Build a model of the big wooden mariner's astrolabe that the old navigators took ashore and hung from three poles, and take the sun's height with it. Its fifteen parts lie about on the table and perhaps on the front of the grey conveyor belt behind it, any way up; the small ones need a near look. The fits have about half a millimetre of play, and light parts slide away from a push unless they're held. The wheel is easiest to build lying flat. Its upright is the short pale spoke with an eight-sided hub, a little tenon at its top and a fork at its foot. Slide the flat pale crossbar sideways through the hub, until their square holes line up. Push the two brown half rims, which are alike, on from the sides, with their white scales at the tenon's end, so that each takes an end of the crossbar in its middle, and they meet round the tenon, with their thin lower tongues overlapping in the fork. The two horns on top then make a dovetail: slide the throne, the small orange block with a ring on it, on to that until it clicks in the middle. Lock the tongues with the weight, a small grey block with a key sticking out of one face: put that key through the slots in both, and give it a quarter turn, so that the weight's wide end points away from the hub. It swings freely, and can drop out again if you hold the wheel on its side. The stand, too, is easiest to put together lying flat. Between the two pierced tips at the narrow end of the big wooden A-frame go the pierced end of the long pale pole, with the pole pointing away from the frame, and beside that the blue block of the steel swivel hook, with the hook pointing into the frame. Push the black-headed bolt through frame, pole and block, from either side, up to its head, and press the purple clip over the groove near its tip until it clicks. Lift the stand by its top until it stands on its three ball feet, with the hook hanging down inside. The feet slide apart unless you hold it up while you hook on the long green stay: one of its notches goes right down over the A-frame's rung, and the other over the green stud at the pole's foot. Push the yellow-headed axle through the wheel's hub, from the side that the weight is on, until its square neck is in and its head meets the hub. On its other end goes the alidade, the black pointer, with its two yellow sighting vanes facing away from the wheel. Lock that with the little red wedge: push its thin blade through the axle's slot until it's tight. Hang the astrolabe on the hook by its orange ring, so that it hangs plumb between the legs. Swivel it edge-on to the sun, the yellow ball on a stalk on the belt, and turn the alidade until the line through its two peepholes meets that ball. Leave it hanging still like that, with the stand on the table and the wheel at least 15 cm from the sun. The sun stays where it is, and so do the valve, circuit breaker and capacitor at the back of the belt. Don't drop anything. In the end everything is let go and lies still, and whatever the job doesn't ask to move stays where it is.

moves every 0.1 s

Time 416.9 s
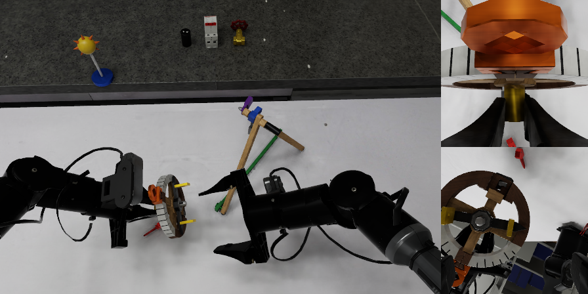C561 R495632286415552500526543414093 L470640298571570508512500401016

R492505499511491498500 L464500524500486500490
R492506500510491498500 L462500522500486500490
R492506500510491498500 L460500522500485500490
R494505501507494499500 L472500515500490501490
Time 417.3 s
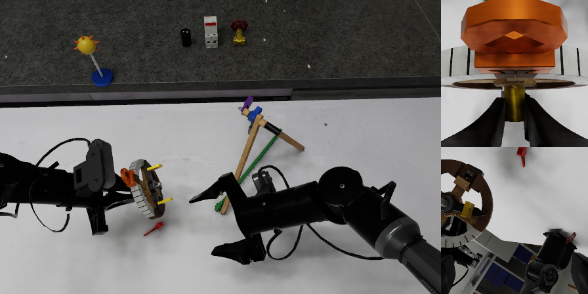C561 R492633285416554496537552423093 L458639305569570520528500404016

R495504500508494499460 L471500513500490501490
R494504500509493499460 L465500514500488501490
R493504499510492499461 L457500517500486501490
R494504501507495499481 L468501512500490501490
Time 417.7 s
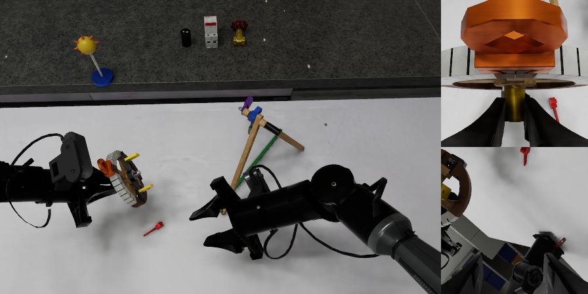C561 R491634284417555493545559433044 L448639310565570529540500408016

R494504501507494499493 L468501509500490501490
R494505501509493499500 L464501509500488501490
R493505500511492499500 L456501510500486501490
R495504501508495499500 L467502506500490501490
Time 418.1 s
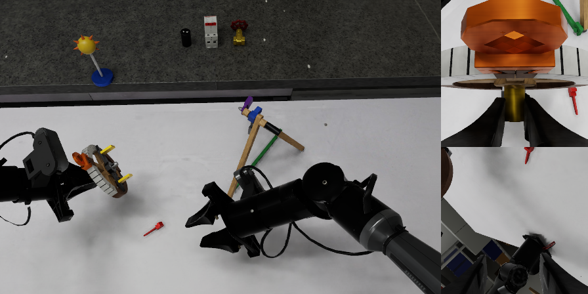C561 R489635283418557489552565444040 L436638313561570538552501415016

R494504501509493499500 L467502505500490501490
R493505502512491499500 L462502504500488501490
R493505502510493499500 L467502503500490501490
R493506501512491500500 L474502501500492501490
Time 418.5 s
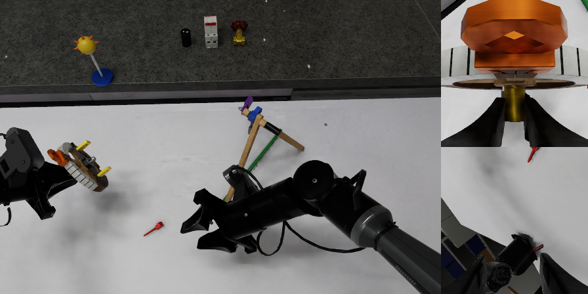C561 R487637282420559486558570458040 L426638314556569545562501421016

R492507501514489500500 L480502500500494501490
R490507501517486500500 L486503500500496501490
R490507501518486500500 L492503499
R490508502518486500500 L495503499
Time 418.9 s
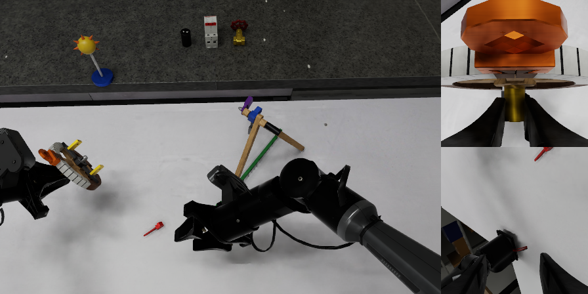C561 R484639280423561482564575482040 L423638314555569547565501424016

R491508502518486500500 L496503499
R491508504518486500500 L496503499
R491508504518486500500 L496503499
R491508505518486501500 L497502499
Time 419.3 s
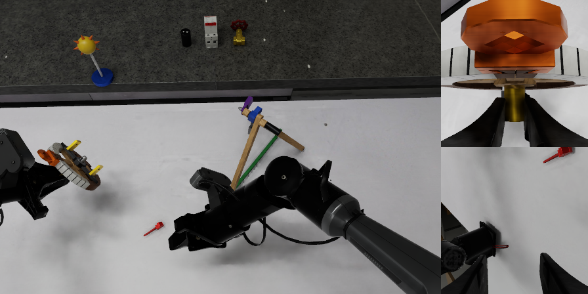C561 R482641280427564477564576510040 L423638314554569547565501424016

R491508505518486501500 L498502500
R491508506518486501500
R492508507518486502500
R492508507519486502500
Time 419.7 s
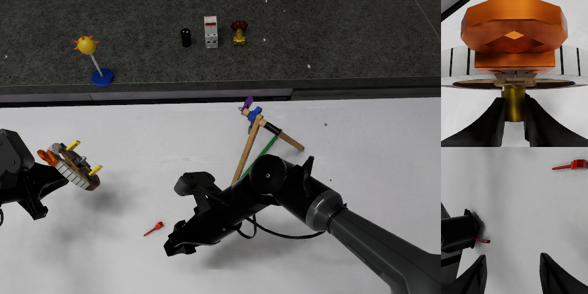C561 R479644279430567474557573536040 L422639314554570547565501424016

R492508508519486502500
R492508508519486502500
R492508510518486502500
R492508511518486502500
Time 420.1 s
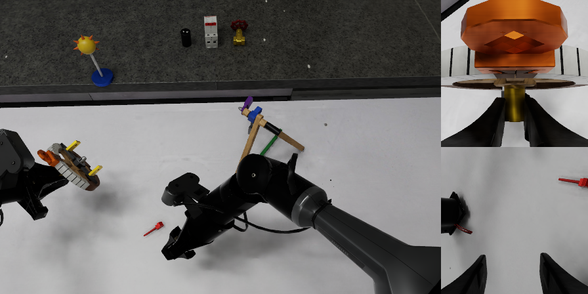C561 R477648280435570472545566560040 L422639314554570547565501424016

R492507511519486503500
R493507511519486503500
R492507512519486503500
R492507513519486503500
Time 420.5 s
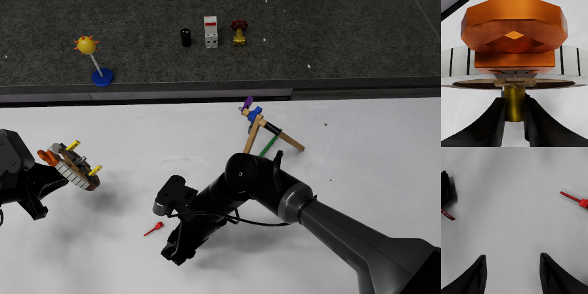C561 R475651281438573472528554579040 L422639314554570547565501424016

R492506514519487503500
R493506515519486503500
R493506516519486503500
R493506517519486503500
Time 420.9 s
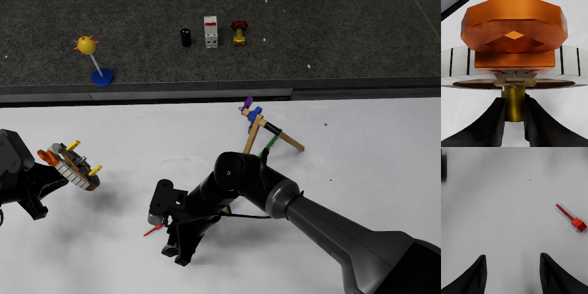C561 R474654284442577472509540591040 L422639314554570547565501424016

R493506517519486503500
R493505518519486503500
R493505519519486503500
R494505520519486503500
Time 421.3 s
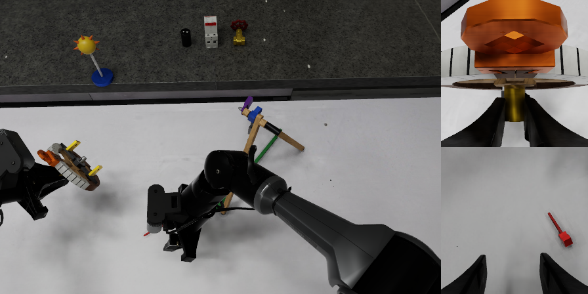C561 R472658287446580473487524596040 L422639314554570547565501424016

R494505520519486504500
R494504521519486504500
R493503523520486504500
R494503524520486503500
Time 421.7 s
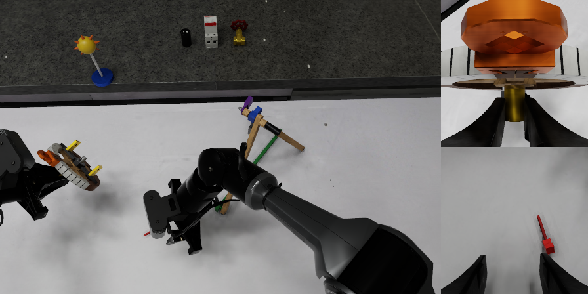C561 R471661291449582475466507594040 L422639314554570547565501424016

R495502523518488503500
R496499520515491503500
R496497518513494503500
R496496518512496503500
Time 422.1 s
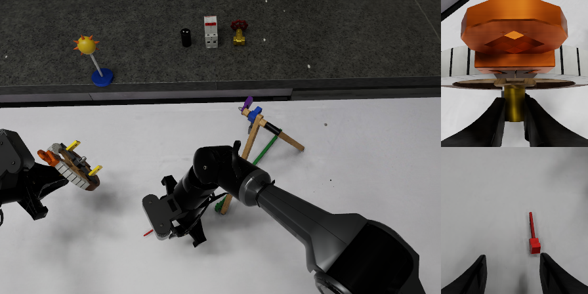C561 R470664294451584477452496588040 L422639314554570547565501424016

R497496519511497503500
R497495519510498502500
R497495518510499502500
R498494518509500502500
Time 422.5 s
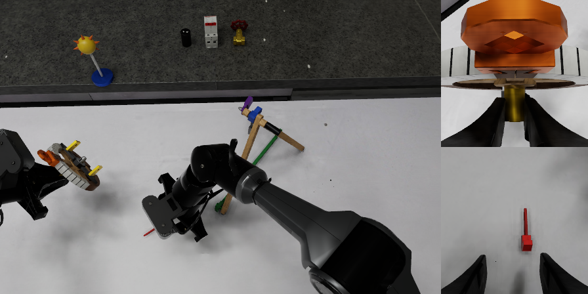C561 R470665296453585479446491583040 L422639314554570547565501424016

R498493515508501503500
R498492513506503503500
R498491513505504503500
R498491512505505503500
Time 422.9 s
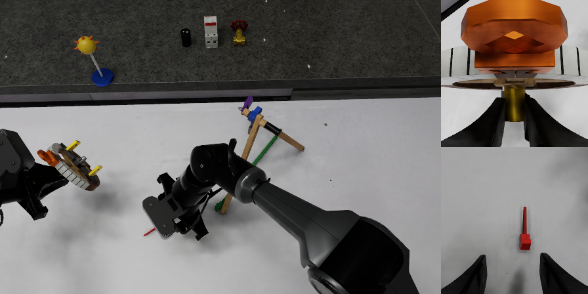C561 R470665296453586479443489582040 L422639314554570547565501424016

R498491512505505502500
R498491512505505502500
R499491510504504502500
R500492507502503502500
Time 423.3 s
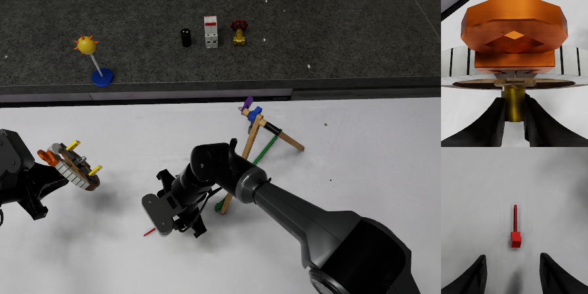C561 R469664299451586483445485583040 L422639314554570547565501424016

R501495504
R501498502
hold
hold
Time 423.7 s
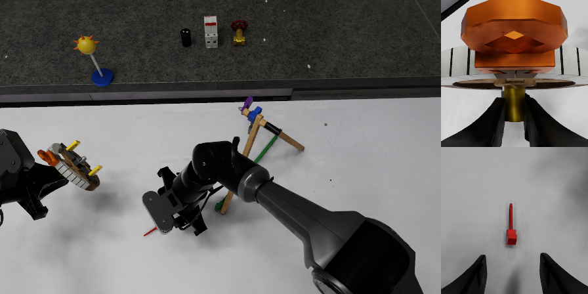C561 R469663300450585484446485583040 L422639314554570547565501424016

hold
R498506498499500499486
R495511498497500498486
R492518497495500497493
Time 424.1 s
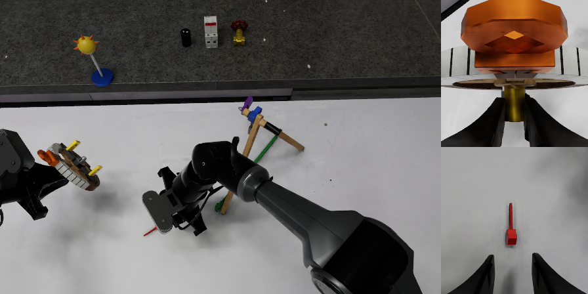C561 R469665300451585483448486584027 L422639314554570547565501424016

R489523496494500496500
R490519494495499496500
R491516492495498496500
R492513492496497497500
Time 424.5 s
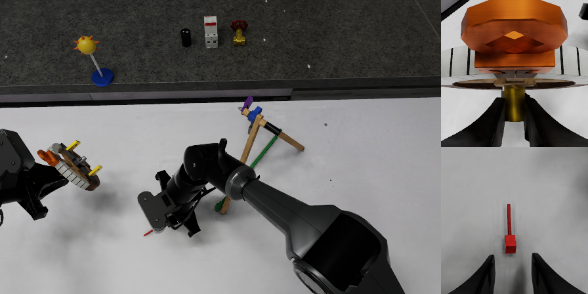C561 R466670300453586480449492585027 L422639314554570547565501424016

R492512493496497497500
R495509493497497498500
R495507493497498498500
R495507493497498498500
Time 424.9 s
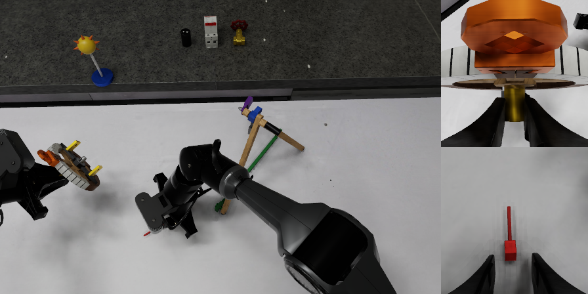C561 R465673299455586478449495586027 L422639314554570547565501424016

R494508492496497497500
R495508492496497497500
R496507492497497498500
R497506492497497498500
